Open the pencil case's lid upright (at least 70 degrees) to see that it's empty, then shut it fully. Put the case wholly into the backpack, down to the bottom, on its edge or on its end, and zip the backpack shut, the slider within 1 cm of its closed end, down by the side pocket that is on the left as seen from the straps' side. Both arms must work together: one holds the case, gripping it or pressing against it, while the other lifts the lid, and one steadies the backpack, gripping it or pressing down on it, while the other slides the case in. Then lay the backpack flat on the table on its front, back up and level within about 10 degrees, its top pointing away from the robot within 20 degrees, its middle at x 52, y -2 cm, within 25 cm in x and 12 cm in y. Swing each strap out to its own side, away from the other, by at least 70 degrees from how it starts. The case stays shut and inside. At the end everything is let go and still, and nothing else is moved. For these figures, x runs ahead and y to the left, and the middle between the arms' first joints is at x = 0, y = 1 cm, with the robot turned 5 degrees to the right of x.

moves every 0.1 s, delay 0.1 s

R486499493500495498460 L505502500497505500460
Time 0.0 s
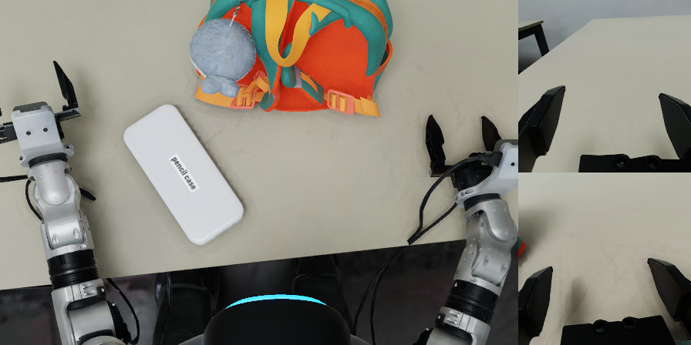C580 R572724309488524596596528505083e559706225 L419707322470501595594517530083e446702235

R473498486500490497460 L510504499494510501460
R465495484500487496460 L512504499493512500460
R462492485501486495460 L513503499493513500460
R462489485503486494463 L514504499493514500463
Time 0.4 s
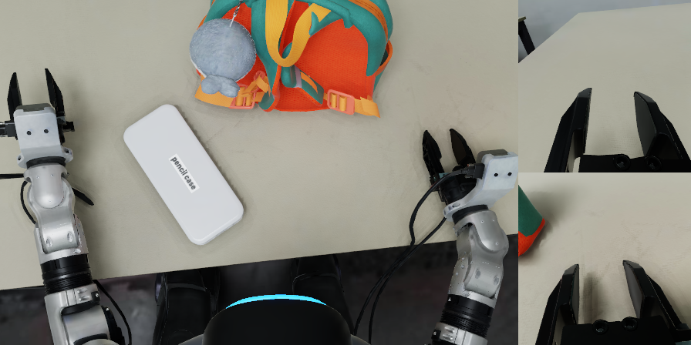C580 R564726304479528594595527514030e559706220 L422708322480506598596519518029e444701233

R464487487504486494479 L513505498493513500480
R463488486504486494500 L512505498493513500500
R462489485503486494500 L513505498492513500500
R464489485503487494500 L511504499492512501500
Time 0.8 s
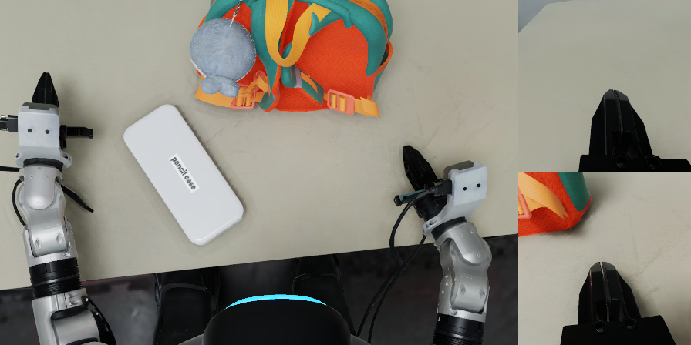C580 R552724297466529589593522529000e558706214 L427710321497515599598521500000e441700232

R463489485503486495500 L512505498492512500500
R463490484503486495500 L512505498492513500500
R465491484503486495500 L512503498493513500500
R464490484503486494500 L511503499493513500500
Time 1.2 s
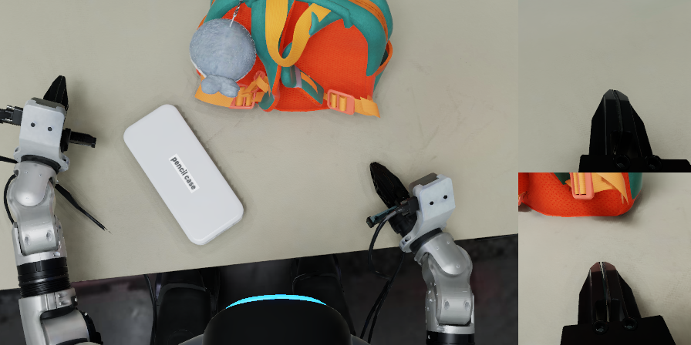C580 R539723291453531583588518543000e558705209 L432712320512524596596521482000e438697233

R462491483503486494500 L511505498492512500500
R464491483502486494500 L509505498493511500500
R464492483502486495500 L510505498492512500500
R462492482502486495500 L510505498492513500500
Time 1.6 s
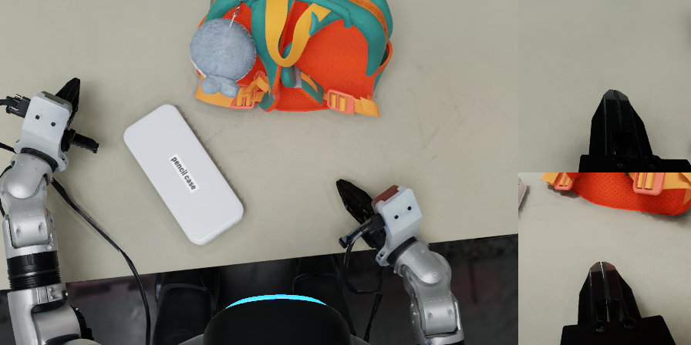C580 R526722284442534574581513558000e558704207 L437713320527532591592519465000e435695235

R464493482502487495500 L509504498493512500500
R464493481502486495500 L509505497492511500500
R463494481502486495500 L509504498493512500500
R463493483503486496500 L509503498493512500500
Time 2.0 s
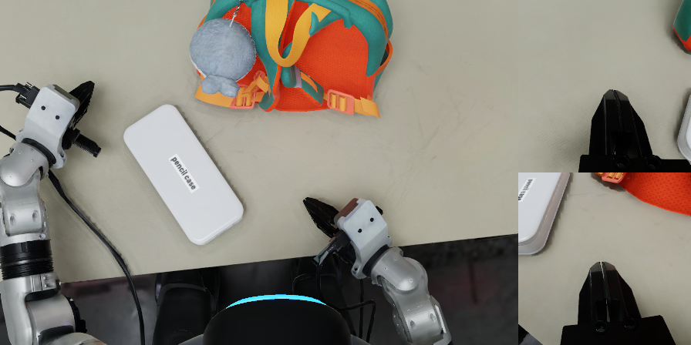C580 R514721278433538563571509570000e559704207 L442715319541541581585516449000e434692238

R463492482503486496500 L508505497492512500500
R462493481502486496500 L509504497492512501500
R464493481502487496500 L507504498493511501500
R467494482501488496500 L506504498494510501500
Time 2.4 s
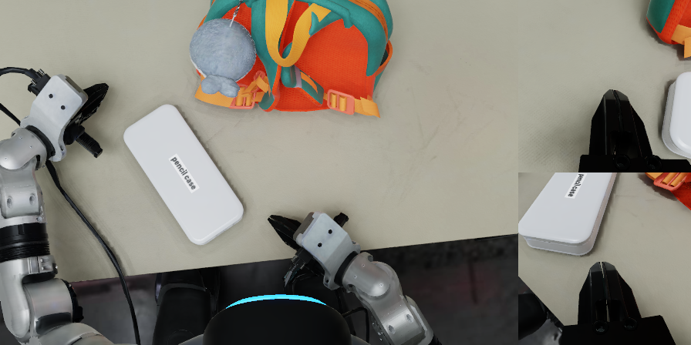C580 R502720271426542552559505580000e559705211 L446716319554548570575510435000e434689243

R471494484501489497500 L504503498495509501500
R475494487502491498500 L503502498495507501500
R480495489502493499500 L502502499496506501500
R483495491502494499500 L501501500497504501500
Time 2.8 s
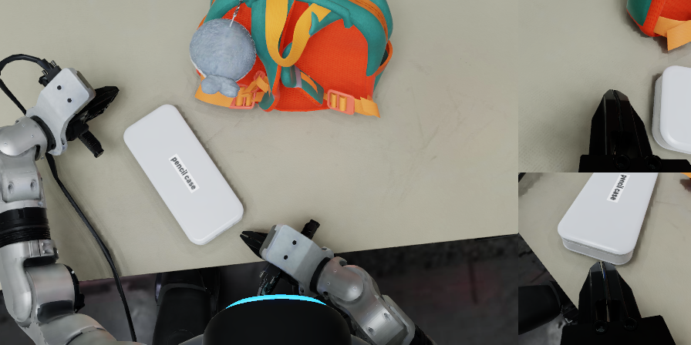C580 R493720266422546542549503587000e557707216 L449718318561552559567506426000e435687247

R486494493502495500500 L500500500498503500500
R490494496502497500500
R494494498 L502499501498504500500
R497493500503499502500 L505500501497506500500
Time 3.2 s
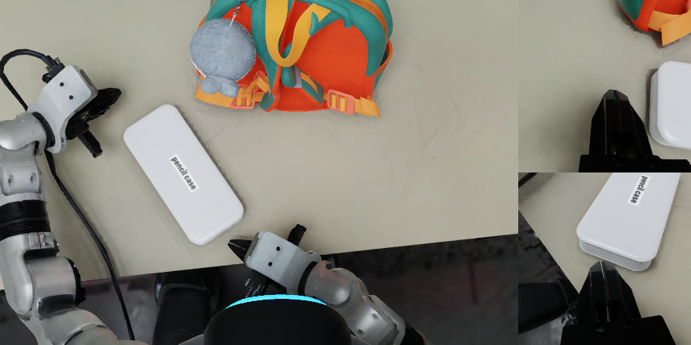C580 R489720263421548538545503589000e555708219 L450719317563555555563504423000e436685250

R497493501503499502500 L506501500496507500500
R497493502503499502500 L506503498495508500500
R498494501 L505502499496507500500
R498495501 L501502499497503500500
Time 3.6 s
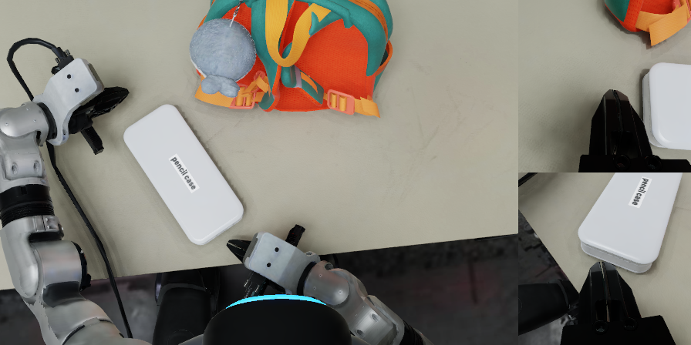C580 R489720263421548538545502589000e555708219 L453719317569557545554500416000e438683254

R498494501 L499502499
R498494501502500502500
R498494501502500502500 L499498501
R498494501502500502500 L499498501
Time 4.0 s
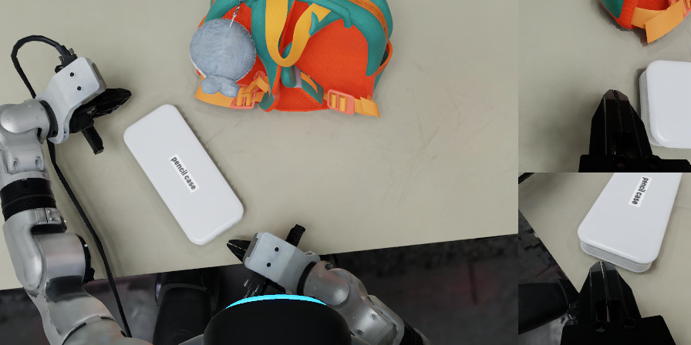C580 R489720263421548538545502589000e555708219 L453720317569558543554499416000e439682256

R498494501502499502500 L499498501
R498494501502499502500 L499498501
R498495501 L498498501
R498495501 L498498502
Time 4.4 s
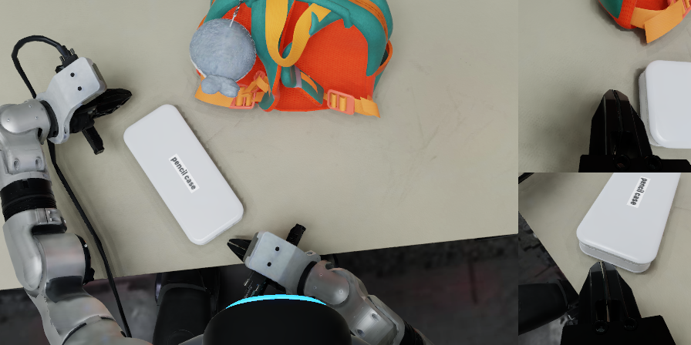C580 R489720263421548539545502589000e555708219 L453720317569558543553499415000e439682256

R498495501 L498498502
R499496501 L499497502
R499496501 L500497502
R499496501 L500497502
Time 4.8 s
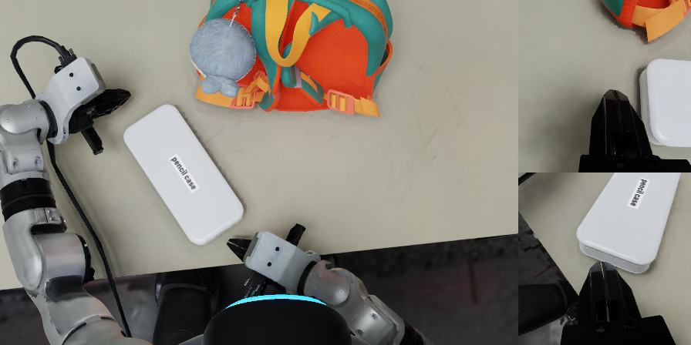C580 R489720264421548539545502589000e555708219 L453720317569558543554499416000e439682256

R498496501 L499498501
R498496501 L499498502
R498496501 L499497502
R499496501 L499497502
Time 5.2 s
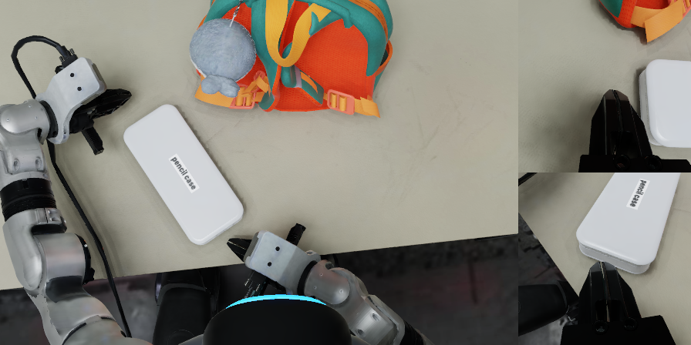C580 R489720264421547539545502589000e555708219 L453720317569558543554499416000e439682256

R499496501 L500497502
R499496501 L499497501
R498496500 L499498501
R498496500 L499498502
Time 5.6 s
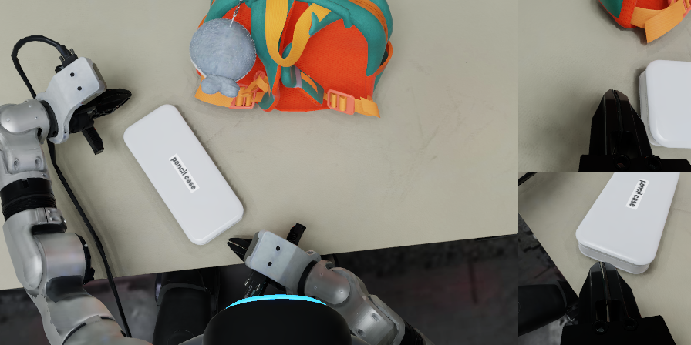C580 R489719264421547539545502589000e555708219 L453720316569558543553499415000e439682256

R498496500 L498497502
R498497500 L498497502
R499497500 L499497502
R499497500 L499497502
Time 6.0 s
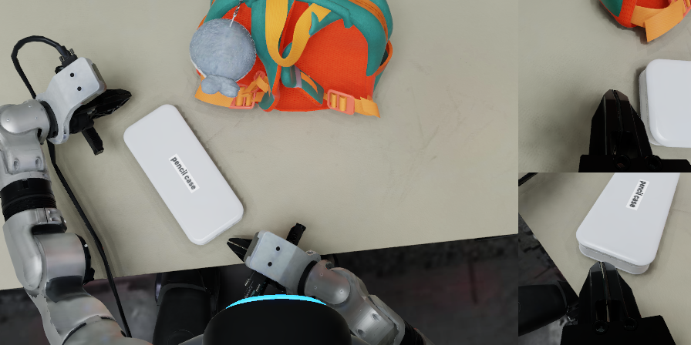C580 R489719264421547539545502589000e555708219 L453720316569558543554499416000e439682256

R498504501 L506504499
R497512502 L512511497
R496518504 L516514495
R495519507 L515513495
R492511510 L512507492
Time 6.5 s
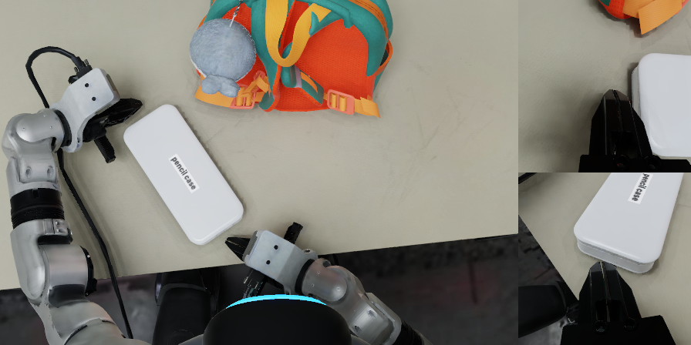C580 R488724264420547539545502589000e555708218 L457725314569559542553498415000e439686252

R491504513 L511500491
R493499509 L507495494
R496497509 L509495495500502497500
R502495509504502501500 L508499489499504495500
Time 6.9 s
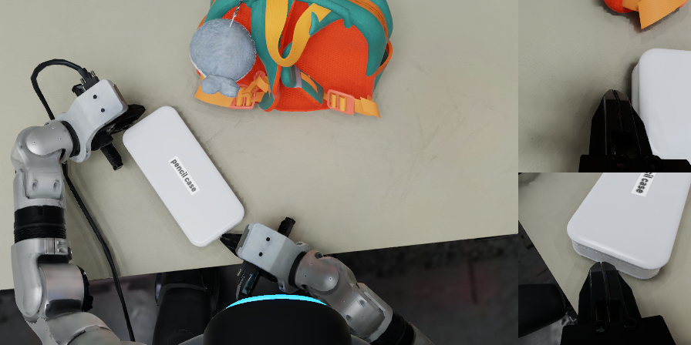C580 R486727266420548535542504590000e554708220 L457726313565560547557504418000e437689247

R507494509504501501500 L504501484498503494500
R515494512504501501500 L501501476499504493500
R519493514504501502500 L500499472500504492500
R519492515504500503500 L499497470502504491500
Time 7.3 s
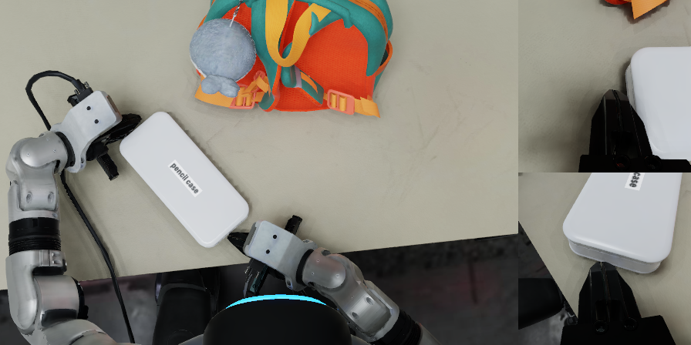C580 R490728267421550535542503591000e556707220 L455727308566558547557502418000e435690243

R516490513504499503500 L500495472503503491500
R510491510504499503500 L501496480502503493500
R506491510504499503500 L502494484503503494500
R505491509503499504500 L502494485503502495500
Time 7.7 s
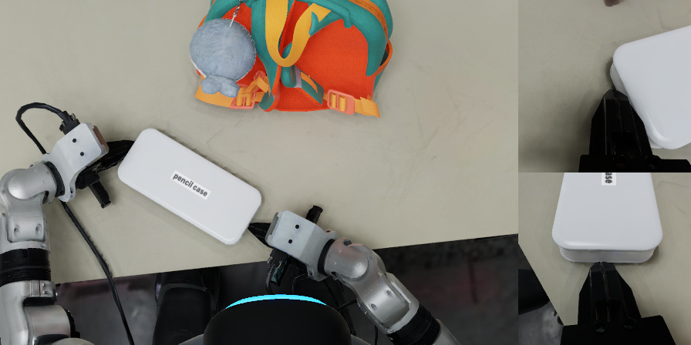C580 R496728270421550535541502591000e560705220 L454728300570553548556500417000e433692235

R505491509503499503500 L501495484502502495500
R504491510504500503500 L502494487502503495500
R501491508504499503500 L503495491502503496500
R500491508504499503500 L503495491502502496500
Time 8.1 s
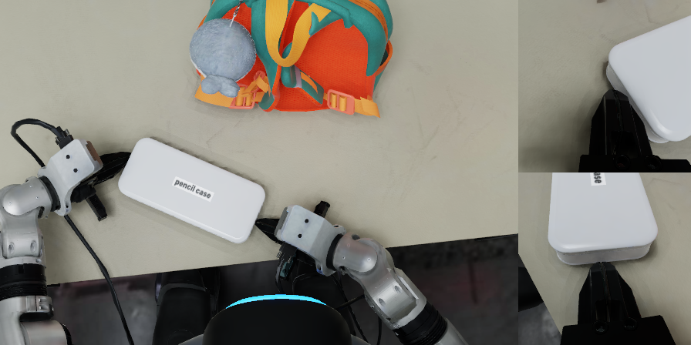C580 R499728271420549534541503591000e562704221 L453727295572550549556500417000e432692230

R500491507504499503500 L503496490501502496500
R500491507504499503500 L503496489501502496500
R500491507503499503500 L503495490502503496500
R499491506503499503500 L504495492502503497500
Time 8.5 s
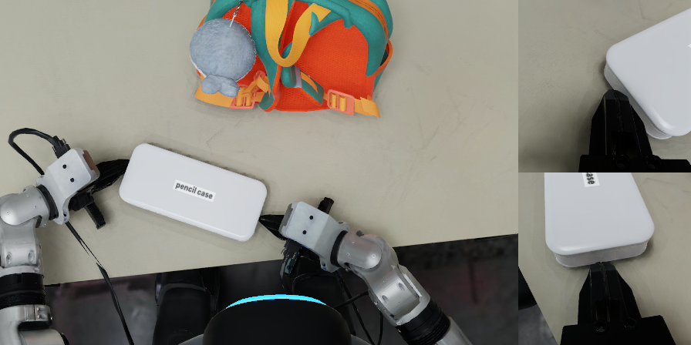C580 R500728272420549535541503591000e562704221 L452728293572549549556500417000e431692228

R498491505503499503500 L504495495501502497500
R496491504503499503500 L504496497501502497500
R496491504504499503500 L504497497500502497500
R496491504504499503500 L503497497500502497500
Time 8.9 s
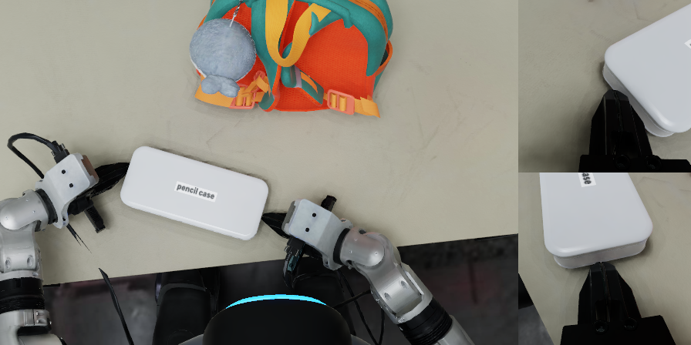C580 R501728273420549535541503591000e562704221 L452727292573548549556501417000e431692227

R496491504503499503500 L503497497500502498500
R496491504503499503500 L503497497
R495491503503499503500 L503497497
R496491503503499503500 L503497497500502497500
R496491503503499503500 L503498497500502497500
R506489501504499503500 L491496495
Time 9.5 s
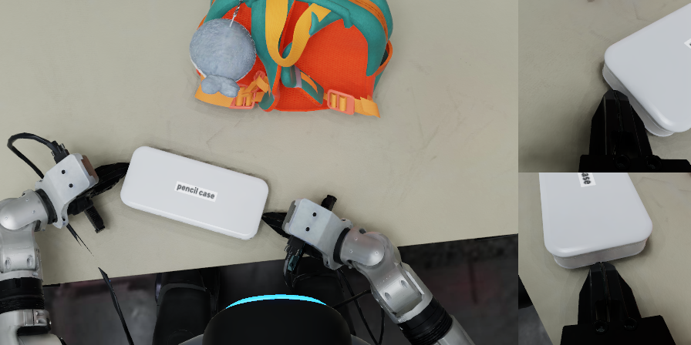C580 R501728273420549535541503591000e563704221 L452727292573548549555501417000e431692227

R517487498504499503500 L480495493
R520487506502496503500 L473492483501498497500
R519489517500494503500 L470490475503495498500
R516492523499494503500 L476488471504496498500
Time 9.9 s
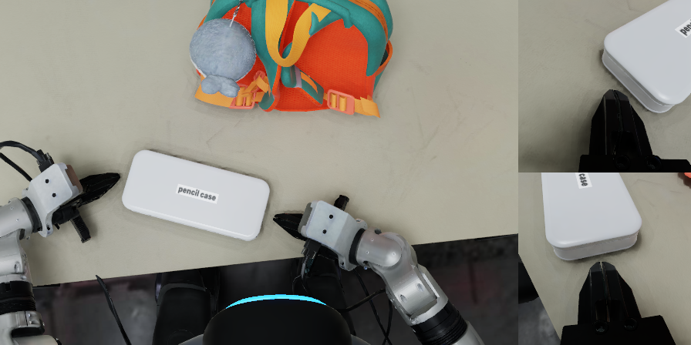C580 R506725274417546531537503593000e566701222 L446727284575547547554497416000e430691223

R511496525498495502500 L492486474506495496500
R505497527498494502500 L506488472507493495500
R501498528498494502500 L513488473507493495500
R495501524496493503500 L521488480508494496500e507493464
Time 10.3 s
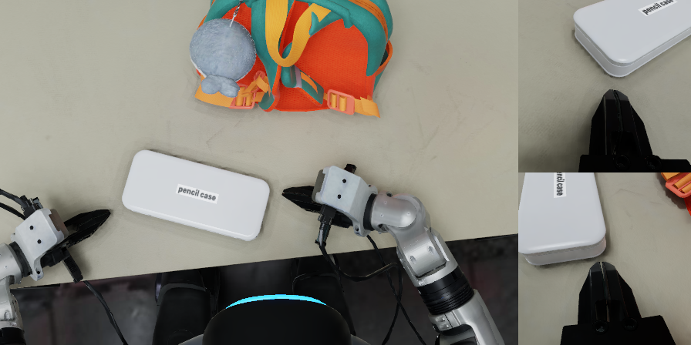C580 R508724282414545524530505595000e565700231 L447726273575542551557497418000e431690212

R489501522496493503500 L527490485507494496500
R487501521497493502500 L533493485506495495500
R483502516497494501500 L536496487505495496500
R480503512498494501500 L537498489504495497500
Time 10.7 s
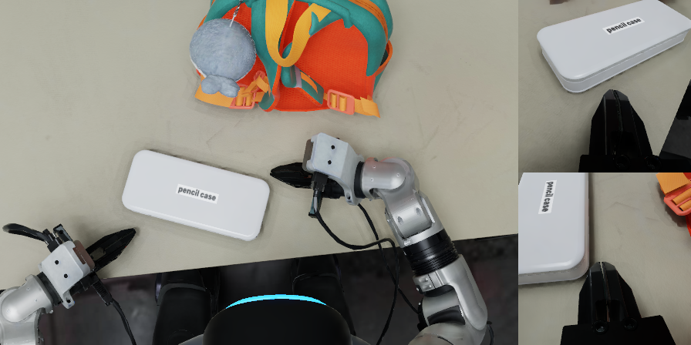C580 R503724289411543514521511597000e560700241 L457723267574533559562500422000e435689201

R477502509498494501500 L538499490503495497500
R487500507499496501500 L538500489502495497500
R496499505 L538502489502496497500
R501497504 L536502489502496497500
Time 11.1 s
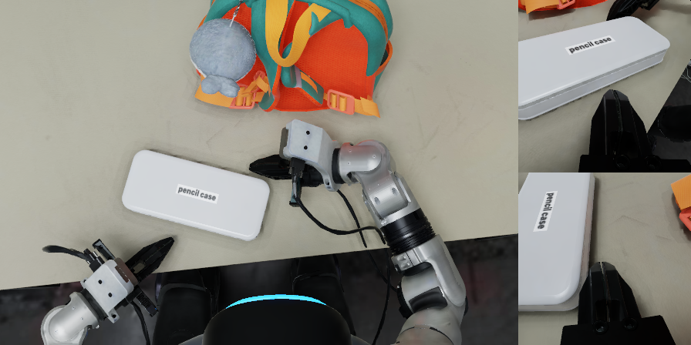C580 R497726291410543506514516598000e555700247 L471722264571527565567501426000e441690194

R500495505 L525502491501498498500
R500495505 L521502493
R500495505 L519503495499499499500
R500494505503500500500 L519504495
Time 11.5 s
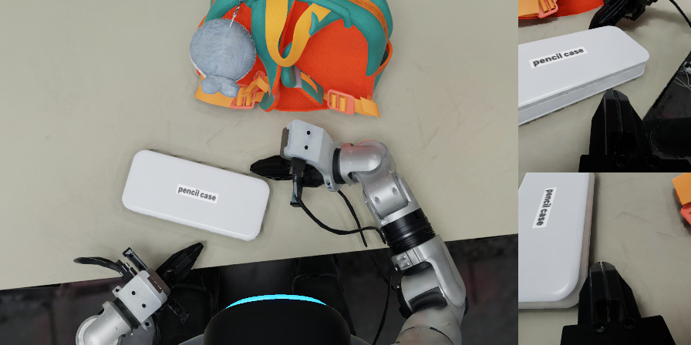C580 R497726290410543506514516598000e555700247 L480722263570524567569502427000e447692191

R499494505503500500500 L516505495
R500494505503500500500 L514504495
R500494505503501500500 L512503495499499499500
R500493505503501501500 L510503495
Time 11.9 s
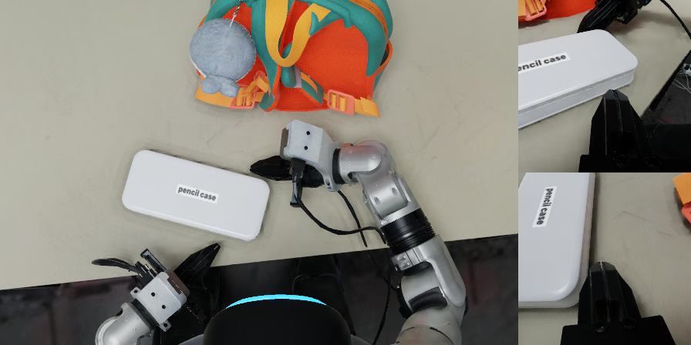C580 R497726290410543506514516598000e555700247 L486723263570523567569502428000e449693191

R500494505 L509503495
R501495505 L509504495
R501495505 L509503496
R501495505 L506503496
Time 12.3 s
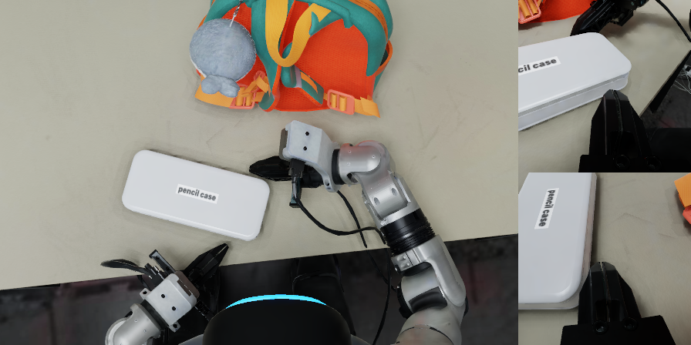C580 R496726290410543505513516598000e555700247 L488723262570522568569502428000e451694191

R501495506 L504502496
R501495506 L502502496
R501495506 L502502496
R501494506 L501502496
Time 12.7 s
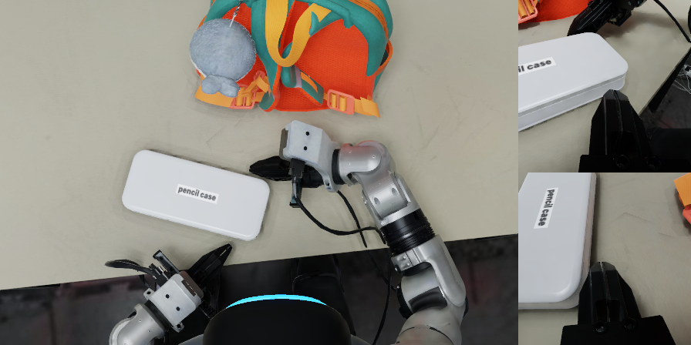C580 R497726290410543505514516598000e555700247 L489723262570523568569502428000e452694190

R500494505 L501502497
R500494506 L501502497
R500494505 L501502496
R501494505 L501502496
R501495505 L501502496
R501495505 L501502496
R501494506 L501502497
R501495506 L501502497
R501495506 L501502496
R501495506 L501502496
R501494506 L501502496
R500494506 L501502496
R500495505 L501502496
R500495504 L501502496
R500495504 L501502496
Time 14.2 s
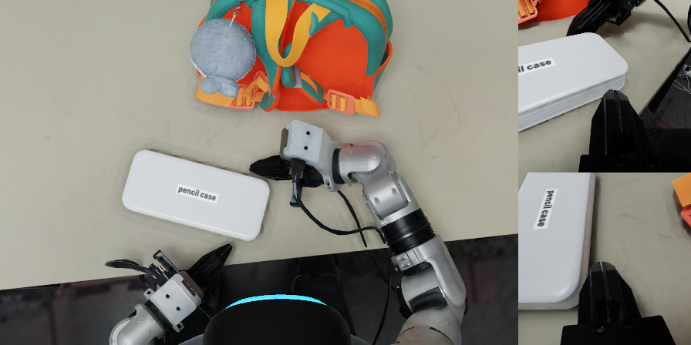C580 R497726290410543506514516598000e555700247 L489723262570523568569502428000e452694190

R500495504 L501501498
R500495504
R500495504
R500495504
R500496503
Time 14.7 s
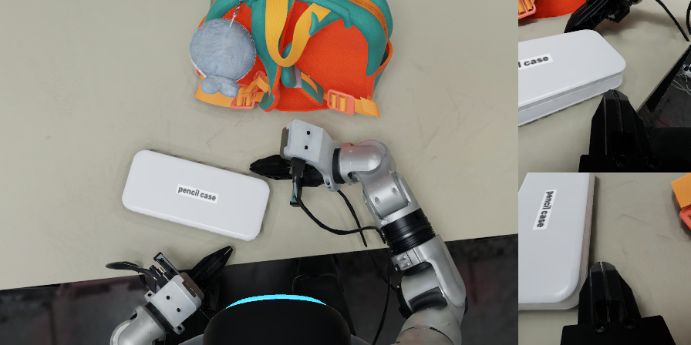C580 R497725291410543506514515598000e555700247 L489724262570523568569501428000e452693190

R500497502
hold
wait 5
R500501499500499500500 L503502503
R500502498 L506503506
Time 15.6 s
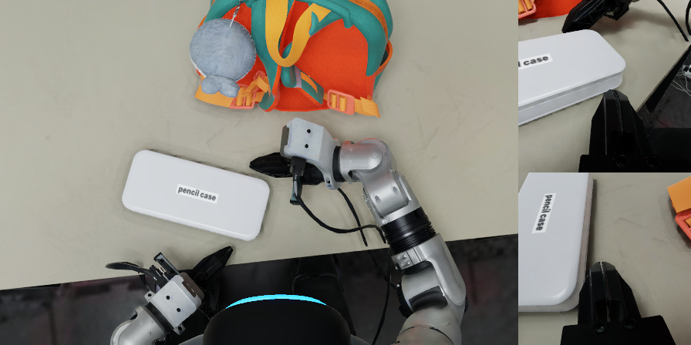C580 R497725291410542507514514598000e555700247 L490724262570523568570500428000e452694190

R500503497500498500500 L507504506
R501505496 L506505505
R501506496 L504504503
R500505495 L503503505
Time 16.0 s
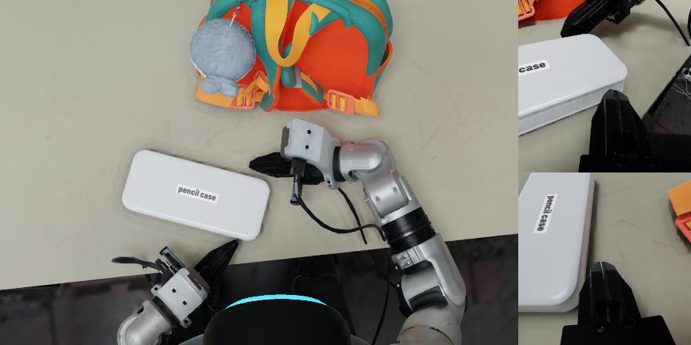C580 R496724291409541507513513598000e555700247 L492724264570522568570500429000e453695192

R500505493 L503503506
R500505492 L503502507
R500504494 L502502504
R500504496 L501502502
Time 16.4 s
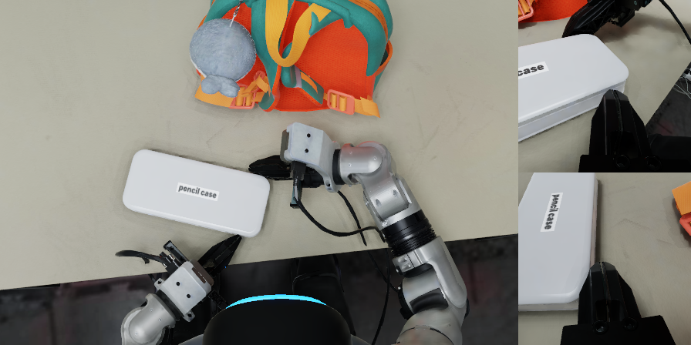C580 R496725290409541507513512598000e555700247 L493725266570523568570500428000e453697193

R500504495 L500501501
R500504495
R500504496
R500504496
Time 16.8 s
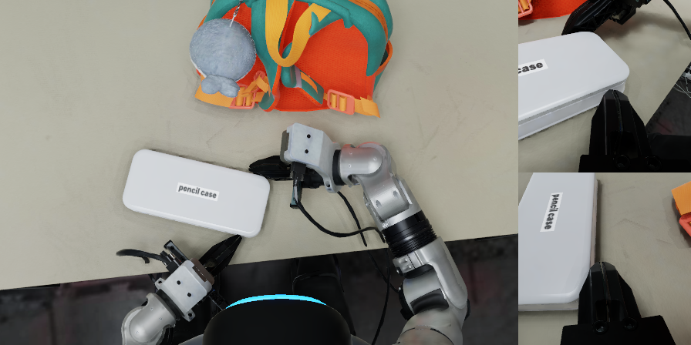C580 R496724290409541507513512598000e555700246 L493725266570523568570500428000e453697193

R500504496
R500504496
R500504496
R500505496
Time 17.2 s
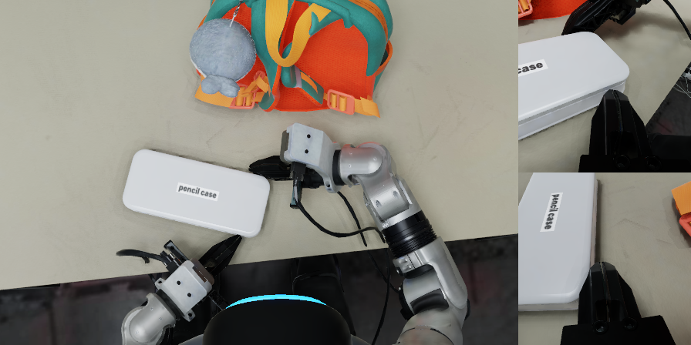C580 R496725290409542507513512598000e555700246 L493725266570523568570500428000e453697193

R500504496
R500504496
R500504496
R500504496
R500504496
R499503496
R499502497
R499502497
R499502497 L500497501
R499502497 L500494501
R499502497 L501490502
R499502497 L501486502
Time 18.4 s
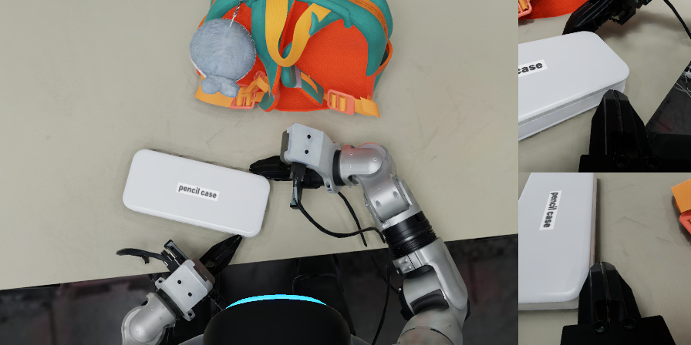C580 R497725290410542507514512598000e555700246 L493725266570524567570500428000e453697193

R499502497 L501481504
R499501497 L502478506
R498500497 L502475509
R498500496 L502474511
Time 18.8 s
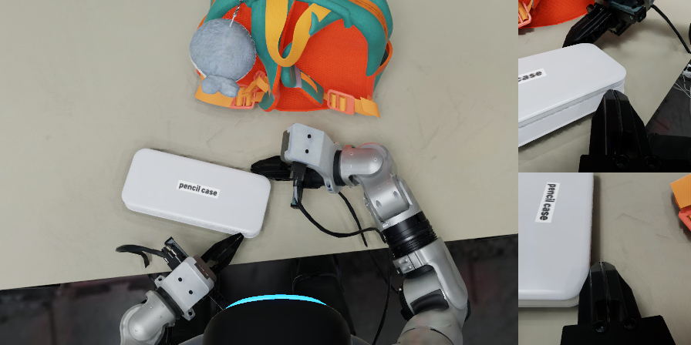C580 R497726290410543508515513598000e555700246 L494720266570526566569500427000e453696193

R497499496 L502473515
R497499495499497501500 L502476517
R496498495499497501500 L502482518
R496498497 L502487518498498500500
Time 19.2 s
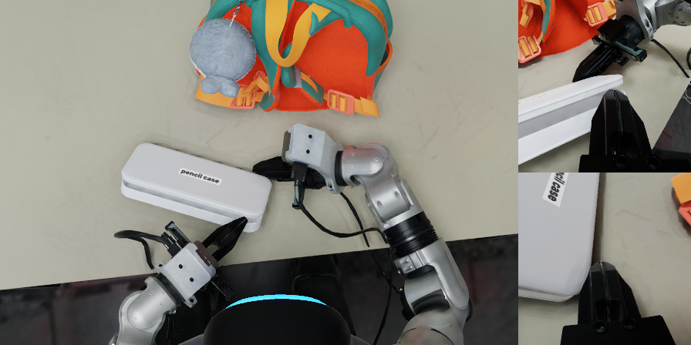C580 R496726288410543504511515598000e556700246 L495711273570523568569501428000e452699198

R500497504 L504488517
R500496504 L504492516
R500496504 L502496510
R500497504 L502499509
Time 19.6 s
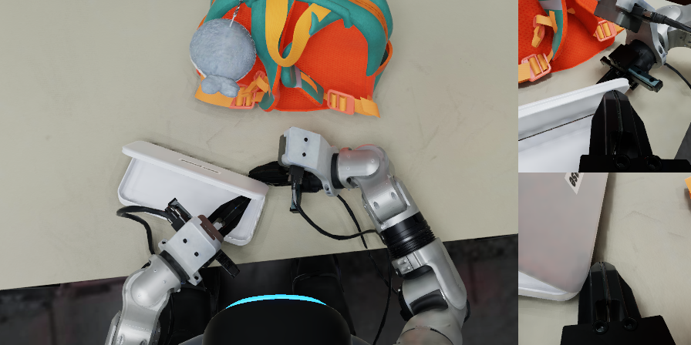C580 R496726288410543504511515598000e555701246 L497707278570522568570501428000e452703205

R501498504 L502499509
R501498504 L502498510
R501498504 L501500506
R501498504 L500501506
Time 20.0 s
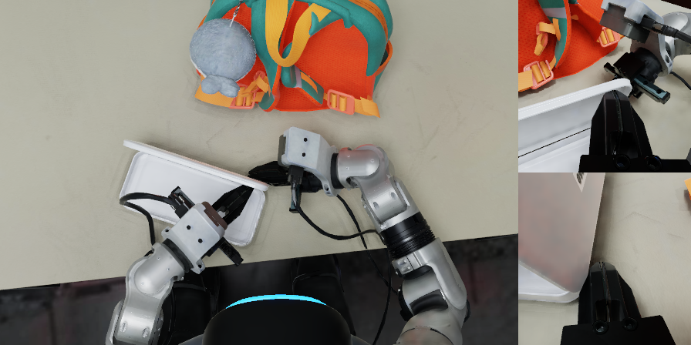C580 R496726288410543504511515598000e555701246 L498706282570523568570501428000e453705210

R501498504 L500501507
R501498504 L501501508
R501498503 L501501508
R501499502 L501501505
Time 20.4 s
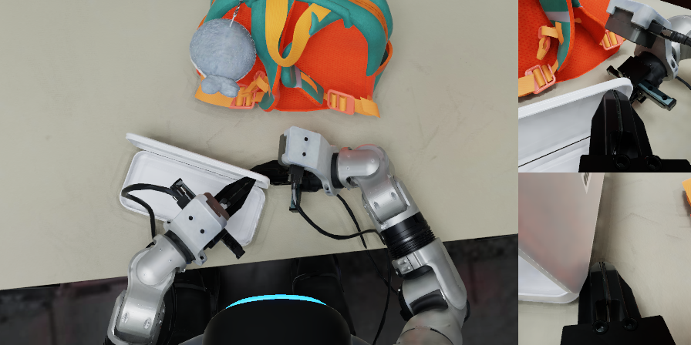C580 R496726289410543505512514598000e555701246 L498706284570523568570501428000e453706213

R501499502 L500501502
R501499502 Le496499502
R501499502
R500498501
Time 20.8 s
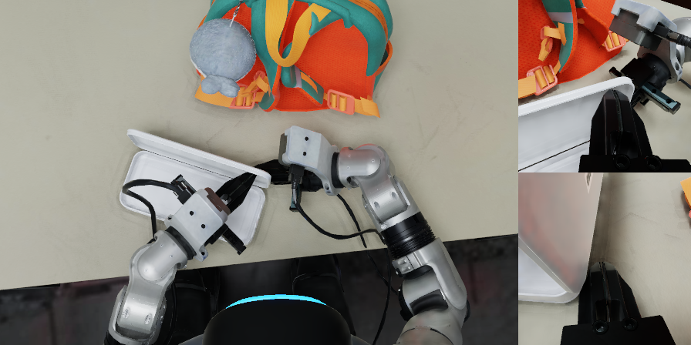C580 R496726289410543505512514598000e555701246 L498706285569523569571500429000e454706214

R500498501
R500498501
R500498501
R500498501
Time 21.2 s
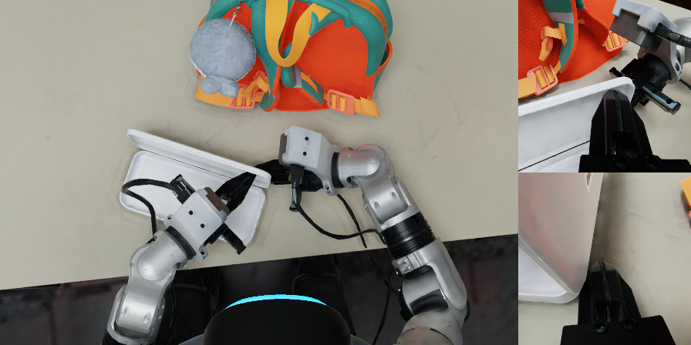C580 R496726289410543505512514598000e555701246 L498706285569523569570500429000e453706214

R500499501
hold
hold
R501497504502503500500 L494501486
R501494507503505500500 L488502473
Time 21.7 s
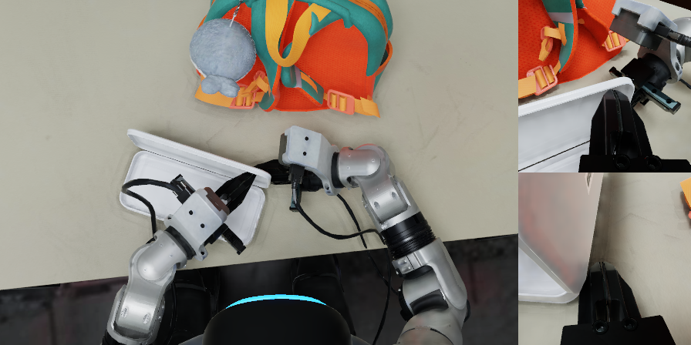C580 R496726289410543505512514598000e555701246 L498706285569524568570500429000e453705213

R501494507503506500500 L488497470501501500500
R502489506502504499500 L489498472
R503483506503502499500 L489504470502501501500
R503478506503500498500 L487509466501500502500
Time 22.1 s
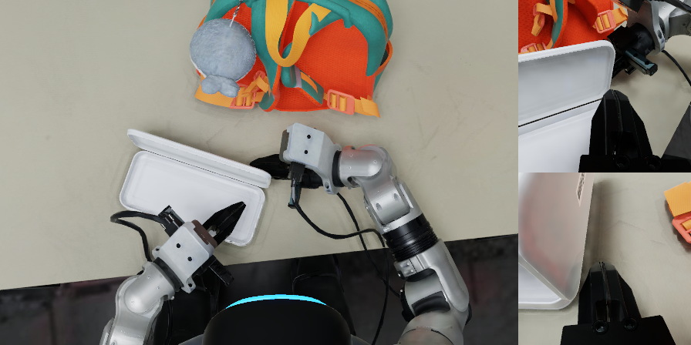C580 R497723291410543511518511598000e556700246 L494708273570526567570498428000e450700201

R500483505 L491504480
R500483502503500499500 L492509482501500503500
R500479501503501499500 L491518479499500504500
R500473501504501499500 L488527471496500506500
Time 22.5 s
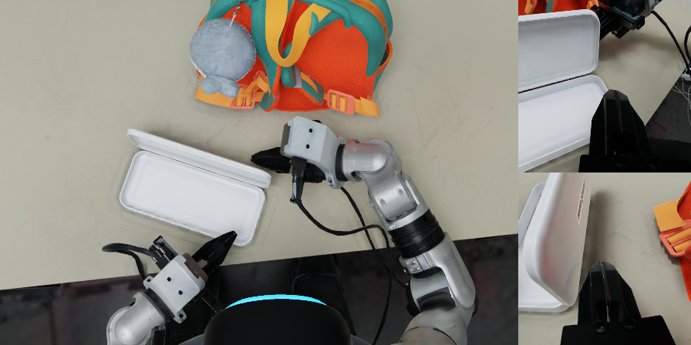C580 R497717292411544513518507598000e557698247 L491712265569528567570498428000e450693191

R499475500504501499500 L492531480496501506500e498488491
R499478498504500499500 L495537489496501507500
R500485499503500500500 L499529495496500505500
R499492497 L501519499497500503500
